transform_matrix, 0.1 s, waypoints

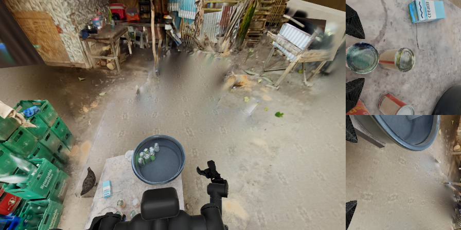R 481 -339 198, 78 21 -59, 26 -97 0, 95. L 181 369 63, 64 0 -77, 0 -100 0, 70. Camera -64 -55 1442, 68 -4 -73, -8 -100 -1
right matrix: 0.571 0.257 0.780 0.481 0.149 -0.966 0.209 -0.339 0.807 -0.004 -0.590 0.198; gripper: 0.095
left matrix: 0.766 0.005 0.642 0.181 0.006 -1.000 0.000 0.369 0.642 0.004 -0.766 0.063; gripper: 0.070

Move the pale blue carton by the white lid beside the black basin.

left matrix: 0.767 0.001 0.642 0.153 0.001 -1.000 0.001 0.370 0.642 0.000 -0.767 0.075; gripper: 0.071
